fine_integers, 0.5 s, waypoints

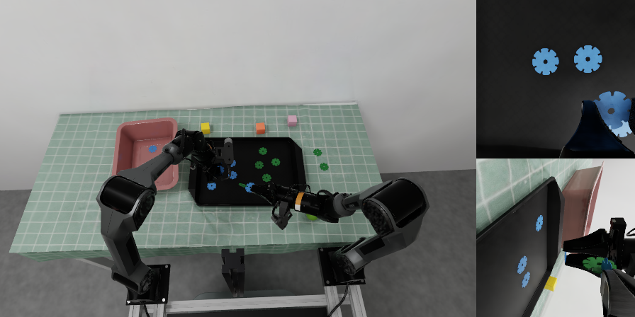R 221 -53 141, 45 84 -30, 0 34 94, 1. L 334 64 84, 8 -29 -95, -100 2 -9, 31. Camera -111 20 932, 49 -3 -87, -8 -100 -1
22138,-5282,14057,3716,22347,15749,62,33404,6379,8356,20613,-21366,3957,3128

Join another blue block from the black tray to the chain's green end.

22158,-5251,13999,3683,22300,15674,0,27411,3666,12135,14361,-25136,5615,2510
